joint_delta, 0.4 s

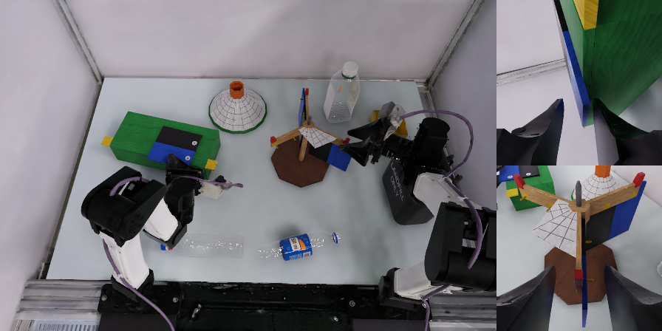R joints -10 85 42 26 -68 -15, 366 -211 202, 51 85 -10, 86 -51 0, 51. L joints -26 105 15 73 -28 88, 362 250 85, 97 5 -23, -24 9 -97, 26. Camera -180 27 983, 51 2 -86, 2 -100 -1

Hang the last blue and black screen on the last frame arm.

R500500500500500500501 L499473494505498501474
